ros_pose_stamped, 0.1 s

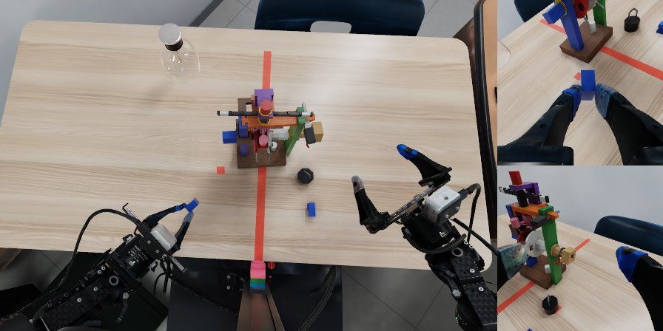R 277 -198 230, 81 59 0, 59 -81 -1, 92. L 186 143 125, 72 -59 -37, -69 -68 -26, 14. Camera 143 19 762, 22 1 -98, 6 -100 0
right_pose: {position: {x: 0.2765, y: -0.1984, z: 0.2301}, orientation: {x: -0.674, y: -0.216, z: -0.670, w: 0.223}}
right_gripper: {position: 0.0918}
left_pose: {position: {x: 0.1861, y: 0.1426, z: 0.1246}, orientation: {x: 0.733, y: -0.384, z: 0.550, w: 0.111}}
left_gripper: {position: 0.0140}

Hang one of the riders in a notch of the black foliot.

right_pose: {position: {x: 0.2765, y: -0.1984, z: 0.2301}, orientation: {x: -0.674, y: -0.216, z: -0.670, w: 0.224}}
right_gripper: {position: 0.0921}
left_pose: {position: {x: 0.2041, y: 0.1102, z: 0.1784}, orientation: {x: 0.718, y: -0.339, z: 0.603, w: 0.080}}
left_gripper: {position: 0.0000}
